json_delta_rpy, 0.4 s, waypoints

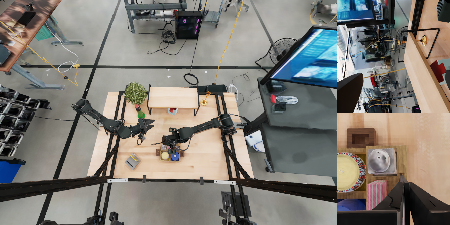R -111 18 98, 2 39 -92, 100 -4 0, 4. L -31 121 279, 44 -88 -20, -6 19 -98, 78. Camera -302 11 1037, 42 1 -91, 1 -100 0

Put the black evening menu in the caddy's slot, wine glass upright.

{"right": {"position": {"x": 0.3, "y": 4.2, "z": -5.9}, "rotation": {"roll": -2.1, "pitch": 0.4, "yaw": 0.0}, "grip": 0.00}, "left": {"position": {"x": 0.0, "y": 0.0, "z": -0.2}, "grip": 1.00}}
